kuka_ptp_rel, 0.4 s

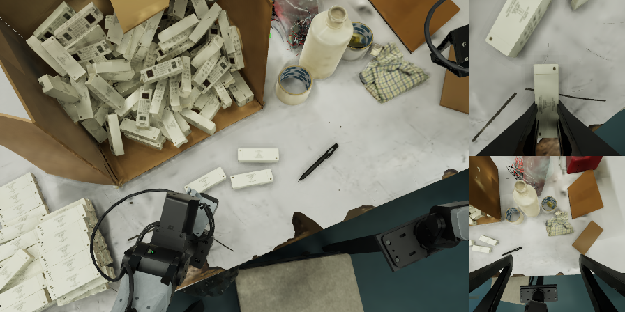R joints -13 76 98 -84 -5 -11, 269 -357 304, 47 -2 -88, -2 -100 1, 98. L joints -35 74 32 -31 3 9, 191 163 18, 21 -21 -96, -71 -71 0, 27. Camera 100 106 754, 29 -12 -95, -37 -93 0

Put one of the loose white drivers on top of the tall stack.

L: PTP_REL {A1 -0.03, A2 -3.28, A3 4.98, A4 -8.03, A5 0.08, A6 -0.05}
L: GRIP(15.6)
